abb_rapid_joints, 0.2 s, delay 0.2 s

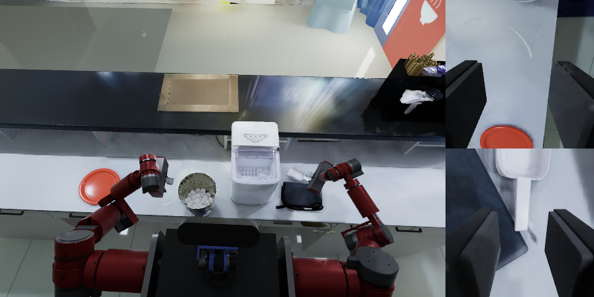R joints 144 -61 42 66 -139 76 -37, 508 -446 108, 39 -3 -92, 81 -48 35, 28. L joints -127 -86 145 -118 -35 129 18, 382 276 243, 11 1 -99, -99 3 -11, 39. Camera -92 -16 1285, 55 3 -84, 4 -100 -1
T_ROB_R: MoveAbsJ [144.1,-61.2,42.4,66.5,-138.6,75.9,-36.6], vmax, fine, tool0;
T_ROB_R: g_MoveTo 27.7;
T_ROB_L: MoveAbsJ [-126.5,-86.0,144.6,-118.3,-34.5,129.0,18.4], vmax, fine, tool0;
T_ROB_L: g_MoveTo 39.3;

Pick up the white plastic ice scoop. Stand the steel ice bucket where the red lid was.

T_ROB_R: g_MoveTo 26.8;
T_ROB_L: MoveAbsJ [-124.8,-101.6,157.3,-116.9,-31.4,134.1,2.8], vmax, fine, tool0;
T_ROB_L: g_MoveTo 39.7;
